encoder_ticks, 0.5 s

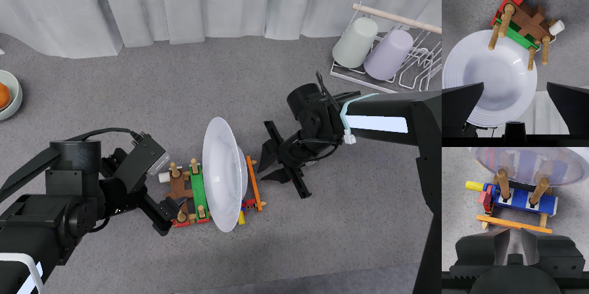R joints 2 122 64 -30 -32 86, 339 -148 72, -3 53 -85, 99 10 3, 15. L joints -15 97 58 -19 33 32, 341 50 179, 21 -64 -74, 86 48 -17, 88. Camera 157 6 756, 36 -11 -92, -29 -96 1
2076,3438,2781,1702,1685,3030,15,1881,3157,2703,1828,2421,2410,88

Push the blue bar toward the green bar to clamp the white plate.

2120,3435,2685,1899,1678,3243,14,1994,3330,2739,1826,2619,2766,90
